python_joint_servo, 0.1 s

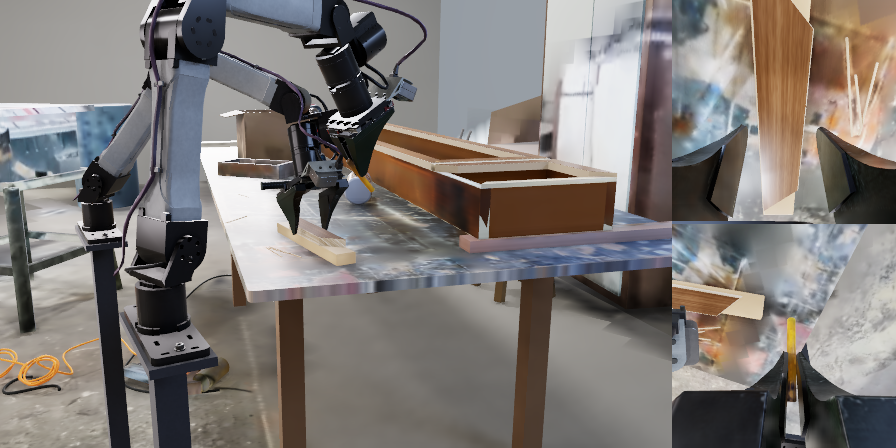R joints 21 98 91 -55 5 11, 369 -179 184, 47 9 -88, 15 -99 -1, 7. L joints -36 129 104 -53 18 54, 365 21 41, -1 -37 -93, -100 2 1, 61. Camera -151 -1103 331, 44 87 -23, 89 -46 -1
right.servo_j([0.358, 1.708, 1.594, -0.963, 0.082, 0.190])
right.gripper.move(0.007)
left.servo_j([-0.620, 2.243, 1.823, -0.932, 0.313, 0.935])
left.gripper.move(0.061)

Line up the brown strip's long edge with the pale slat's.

right.gripper.move(0.000)
left.servo_j([-0.619, 2.203, 1.814, -0.933, 0.316, 0.935])
left.gripper.move(0.062)
